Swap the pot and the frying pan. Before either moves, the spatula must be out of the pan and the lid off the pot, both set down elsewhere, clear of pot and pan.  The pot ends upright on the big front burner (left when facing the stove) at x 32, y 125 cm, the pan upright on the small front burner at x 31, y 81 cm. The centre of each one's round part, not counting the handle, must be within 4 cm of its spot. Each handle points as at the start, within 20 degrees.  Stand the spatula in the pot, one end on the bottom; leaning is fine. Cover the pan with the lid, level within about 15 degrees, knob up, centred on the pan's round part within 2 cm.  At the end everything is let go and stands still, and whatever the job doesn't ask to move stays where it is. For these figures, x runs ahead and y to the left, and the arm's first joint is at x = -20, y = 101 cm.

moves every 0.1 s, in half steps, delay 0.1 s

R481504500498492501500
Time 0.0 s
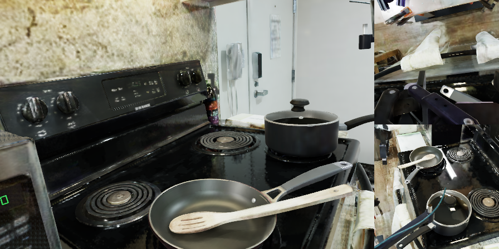C515 R579524343522597506426521436088e671440287

R464508500497486502500
R425518499493470507489
R394524498490458507489
R361528496487446509483
R339532496482438509492
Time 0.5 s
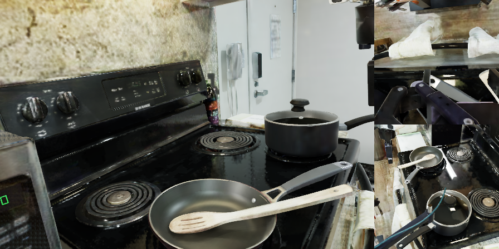C515 R569527344516598508435517426076e667437291

R325534496481434508484
R319536497479432509491
R329534498480438506487
R341532499481444508494
R374524502484456505493
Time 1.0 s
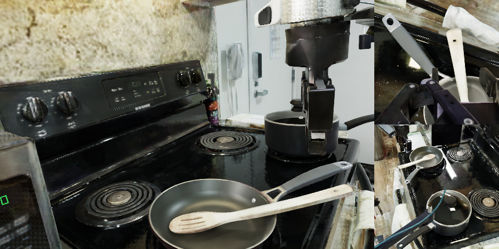C515 R541534343506600505469507405055e648430305

R403516502488466503500
R439506502491480501500
R462496501494488502500
R478492500496494501500
R486490500
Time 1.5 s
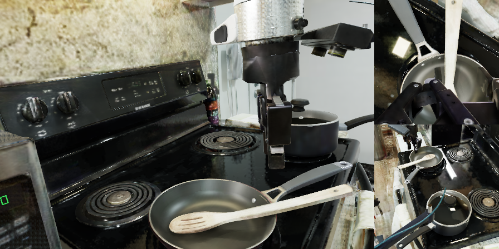C515 R528538343505600501485501401051e634430313

R490490499
R491492501
R494494502
R497496499
hold
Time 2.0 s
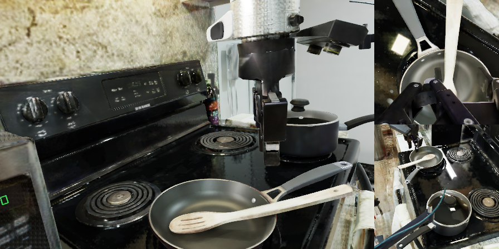C515 R526537343503600500486501401051e634430314

hold
hold
hold
hold
hold
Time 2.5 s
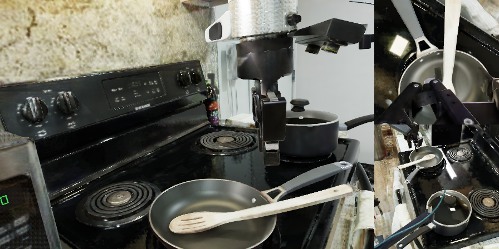C515 R526537343504600499486500401051e633430314

hold
R496520501
R489538502
R477578505
R465612509
R469626508
R478626507
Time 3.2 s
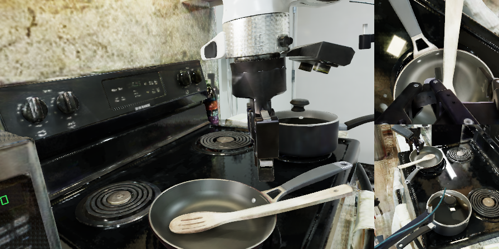C515 R524545343505600497486498401051e628431317

R489600505
R495572503507502503500
R498542501507502503500
R501522502508502504500
R501510502508502504460
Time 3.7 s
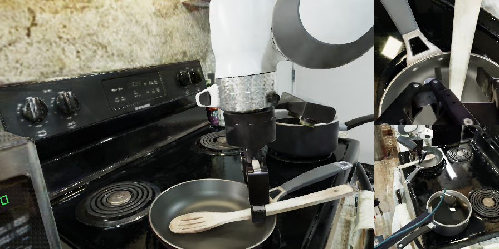C515 R521561343506600496487497401051e618433323

R503506501509502503460
R503506501509502503460
R503506501507502503464
R503506501507502503474
R506506501507502503478
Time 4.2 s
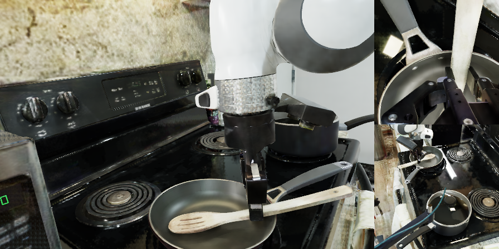C515 R521562343505600497487498401023e617434323

R508506502504502502478
R512506500503502501478
R512490500
R512472500
R512446500
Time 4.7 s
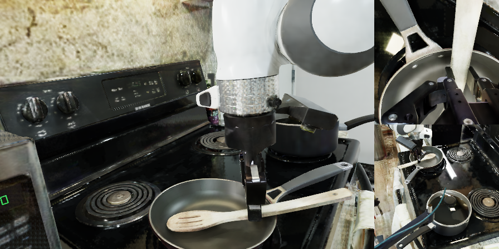C515 R520562343503600499486500401023e618433322

R510420501
R508414502
R503416501
R499436498
R498456497
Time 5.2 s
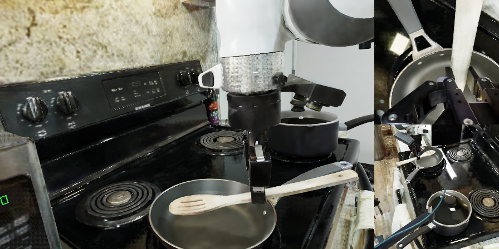C515 R522553344504600502486502401023e623432319

R497472495494500499490
R495478496493500497490
R495480496493500497490
R494480494494500499490
R491480497
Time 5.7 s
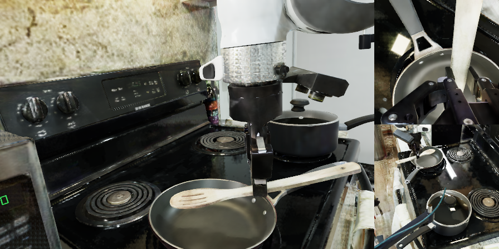C515 R522551344504600501485502401023e625431318

R493486497
R497492499
hold
hold
hold
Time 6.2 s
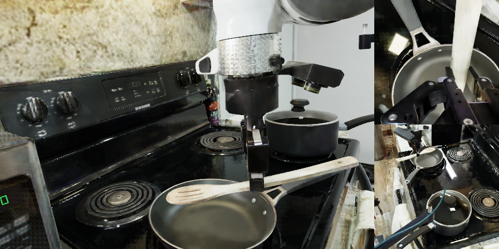C515 R521548344504600500486500401023e625431319

hold
hold
R490504514498492501490
R477506530498484504490
R450510559496468508490
R425518583493456512490
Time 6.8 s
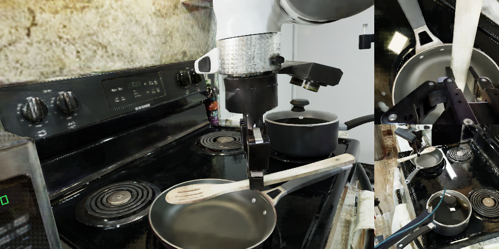C515 R521548345504600500491500400023e624432320

R396528607491444515490
R376538625489436517490
R366544634489430517490
R358546637489428517490
R353546637490428518490
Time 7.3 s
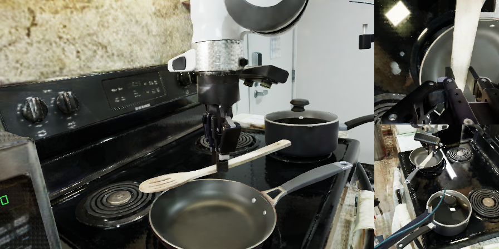C515 R507549364496600495529496404023e613436330

R355546636489426517490
R357546635489426517490
R356546633487426516490
R362548625487430516490
R366550620488434515490
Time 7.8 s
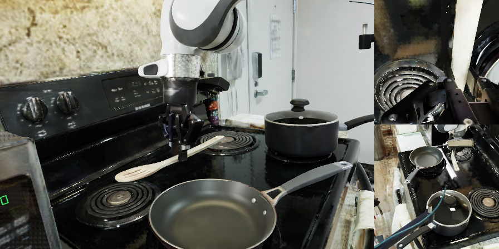C515 R486552389489598486569497428023e597452348

R390572594492452513490
R406588576496466512490
R431588552500482507490
R457590529502490503490
R472580516504496499490
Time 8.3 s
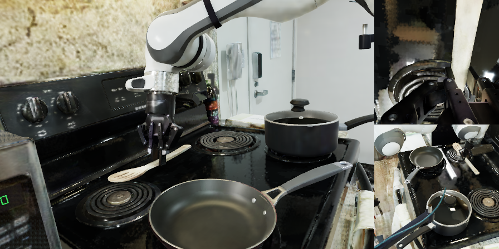C515 R473562402487596476586499449023e585474361

R479568509506498498490
R481552508506498498490
R481542508507498500490
R481536508507498500527
R483534507509500499527
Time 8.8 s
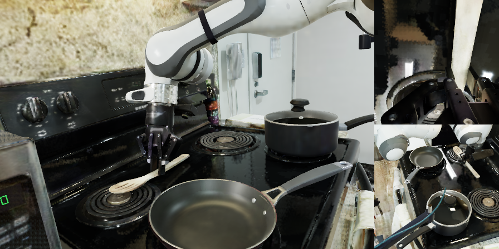C515 R472568403487596475587498450023e583480362

R484534505509500499527
R484534505508500497518
R484534505508500497509
R486532504506502498500
R489524505
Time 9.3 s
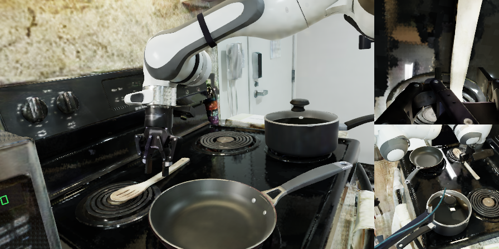C515 R471570403488596476587499451050e582481362

R494512506
R499500506
R502494506
R504492502
R504496499
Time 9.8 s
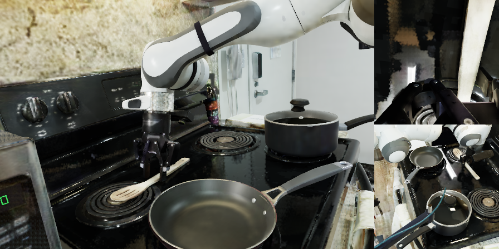C515 R469572404487597478586500450051e581484362

R507498496
R507498496
R507498496
R507498496
R507498496
R507498496
R507476496
R505454497
R520422501500510500500
R534398509500520500500
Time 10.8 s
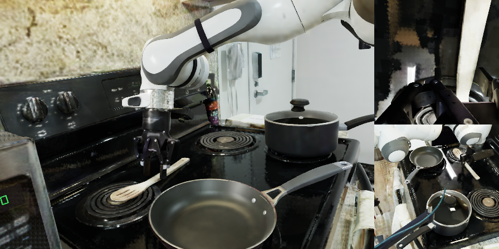C515 R469570404488597478586500449051e582481362

R584400522499550498505
R630410530495576496505
R667424536495596496507
R693434535497608495500
R708438528497614495507
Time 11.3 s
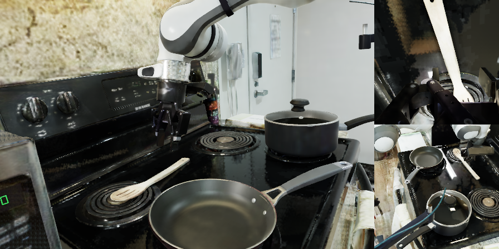C515 R482553412482597484561499421058e593464359

R711442519498616494500
R707442517498616494507
R700438517499616496500
R694438518499616498507
R688438520500616500500
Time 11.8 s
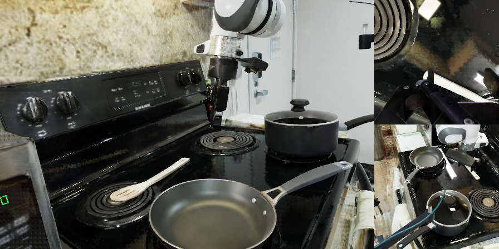C515 R517542423481598498493496400068e613442346

R686438524502616499506
R683438528503616498500
R680440530504614495508
R677440532504614495500
R665444528502606496506
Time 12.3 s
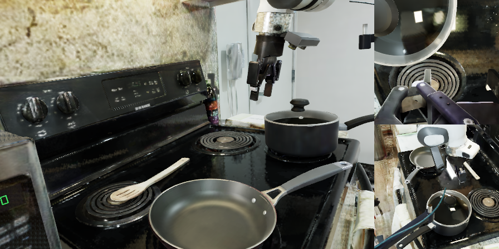C515 R550530431487599510426497432077e628432333

R655446525502600496500
R621458516501578497500
R589470508501558497500
R550484500501534497500
R524496496501518497500
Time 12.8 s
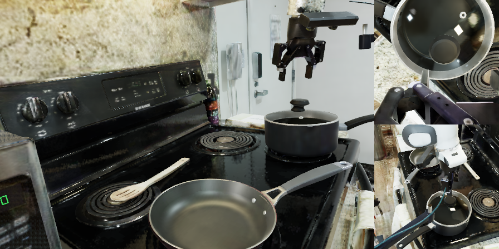C515 R575521437496599515402499481081e637430325

R509500492501506497500
R504502492
R504502492
R503500493
R503500493
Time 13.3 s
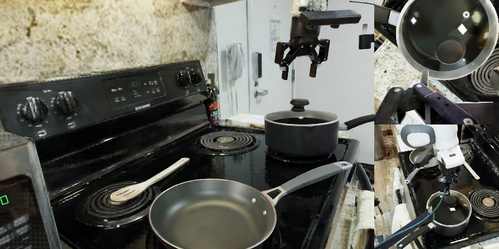C515 R577521437497599515401499486081e637430325

R501498494
R502498496
hold
hold
hold
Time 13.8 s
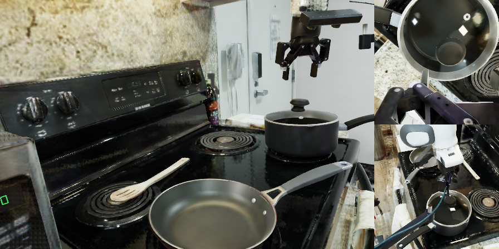C515 R577520436498599515401500486081e637430324

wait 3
R500516500
R501532502
R503562501
R502584506
R499590510
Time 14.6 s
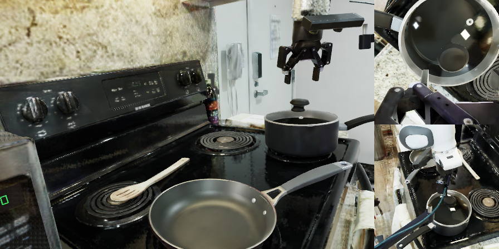C515 R578525435498599514401500486081e637430324

R497588514
R494570516
R494554516
R492534517
R494522516
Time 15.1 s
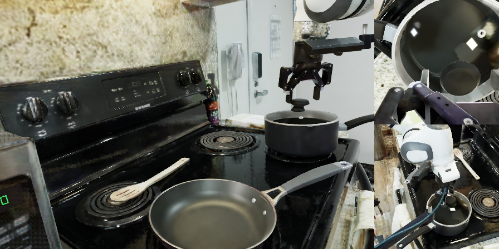C515 R579538434498599514401500485081e635430327

R494514516503502501460
R493512514503502501460
R493510514503502501460
R493510514503500501460
R493510514503500501460
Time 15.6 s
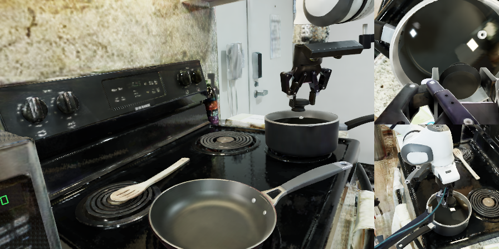C515 R578539435498599514401501486056e635431328

R494510513501500502460
R494510513501500502460
R496510512501502502460
R496494512
R495480511
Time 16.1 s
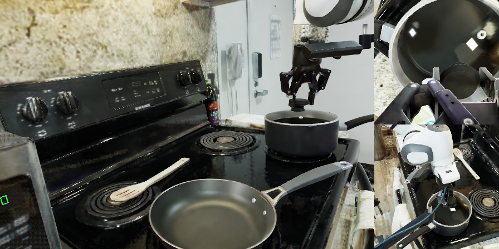C515 R578539435498599515401500486055e635431328

R497456509
R497432509
R497420509
R497414507
R498426504
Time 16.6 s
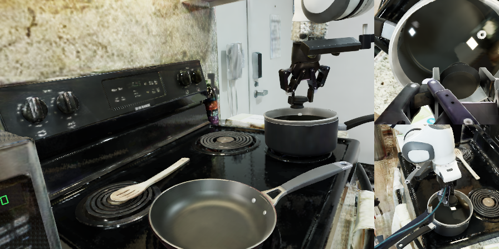C515 R578536436499599515401501486055e635431328

R500440500
R501450497
R503456493
R503458493
R503458493
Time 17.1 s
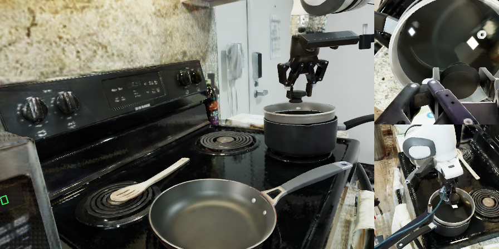C515 R577533437498599515401501486055e635430328

R503462493
R501472494
R498486494
R498500497
R496508498
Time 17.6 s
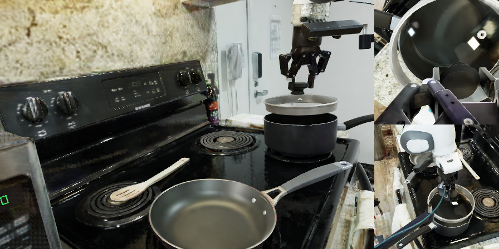C515 R578526437498599516401500487055e637430325

R494510499
R494510499
R496510501
R498510501
R498508501
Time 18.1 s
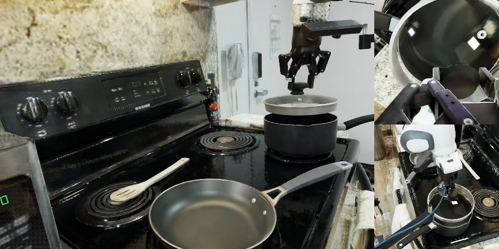C515 R578527436498599515401500487055e637430325

R499504503
hold
hold
hold
hold
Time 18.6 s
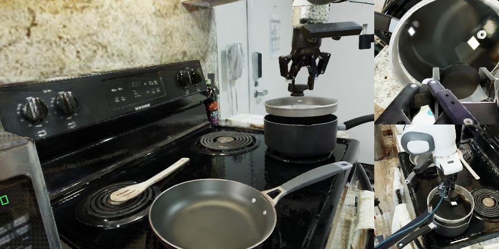C515 R578528436498599514401500486055e636430326

R482498512503492501490
R466498520503484501490
R433500537503472501490
R405500556502462499490
R381500574502452499490
R364502585502448499490
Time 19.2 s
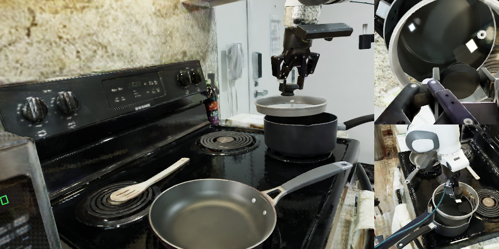C515 R570527439495599516404500472055e633431330

R357504592501444497490
R354506594501444497490
R354506594499442496490
R354506591498442497490
R367524585498448497490
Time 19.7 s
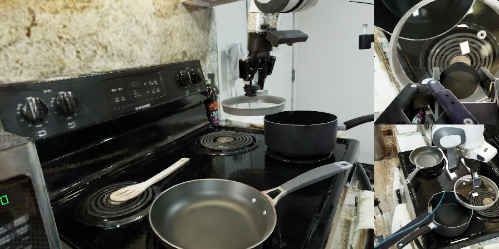C515 R545527453490598517420502440055e621438345

R379544578498454497490
R413574560496468498490
R439596545496478498490
R467608529496488498490
R479608523497494499490
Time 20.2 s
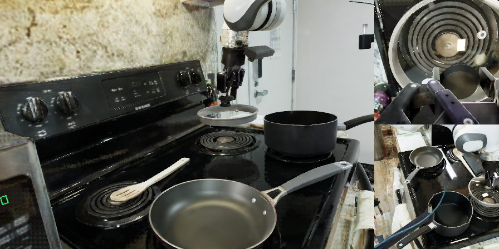C515 R528538462488598513437503422055e610450360

R487590516
R491572511
R493552507
R494538506
R495522503
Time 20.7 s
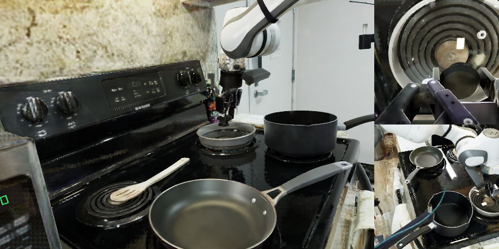C515 R527554464488599512439502421055e607457365

R497514502
R497508499501500502527
R497506499501500502527
R499506498500500500527
R501508494497500499520
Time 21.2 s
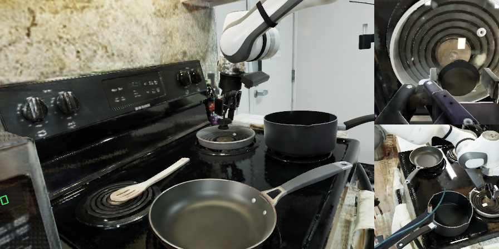C515 R526555465487598513439503421067e606457366

R503510493497500499510
R504510495
R507510496
R507510496
R507510496
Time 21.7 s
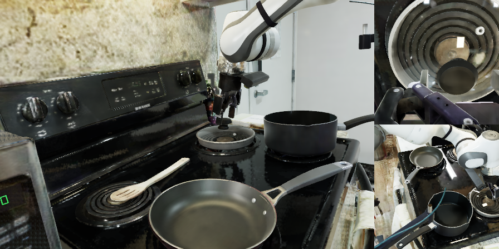C515 R526555465486598513439502421082e606457366

R505508497
R503506498
hold
hold
hold
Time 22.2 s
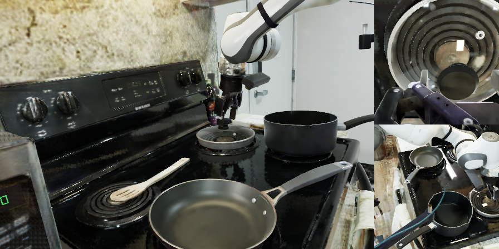C515 R526557464487598512439502421082e607457366

hold
R501480502
R501460502
R508432494501496497500
R517406486501492497500
R547408459499478496492
R577422435498466494492
R610444406496452491488
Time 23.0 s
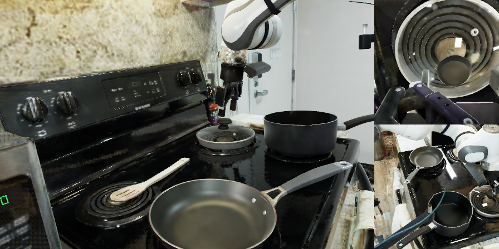C515 R529547463487599512444503417077e610453363

R631460383495444489494
R643464368495438489488
R646464358496438491493
R646462354494436492488
R646462351496438493493
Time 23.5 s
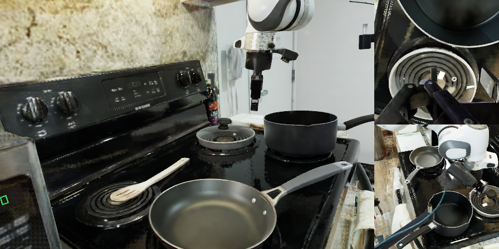C515 R550541447493600506478504403060e621440350

R646460354496438493488
R642460356496438493493
R633462367497442495490
R622466379498446497495
R593472405500460500495
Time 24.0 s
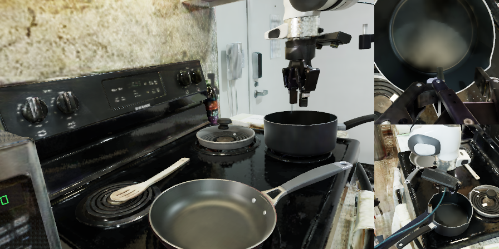C515 R575536425500600500518500402043e633431328

R570476425501470502500
R540482452501482504500
R522486471501490504500
R509490485501496504500
R503492491
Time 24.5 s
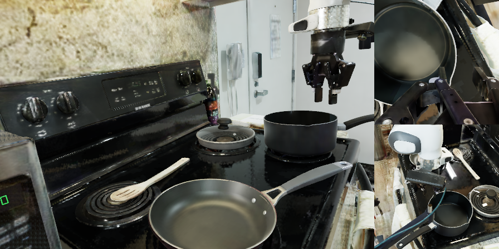C515 R585533415502600500534499406040e639429315

R503490493
R501490494
R501490494
R498492494
R496494493
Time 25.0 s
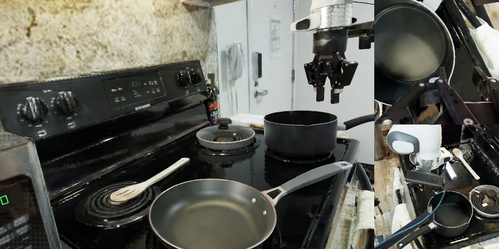C515 R586533415502600500534499406040e640429314

R495498496
R496500498
hold
hold
hold
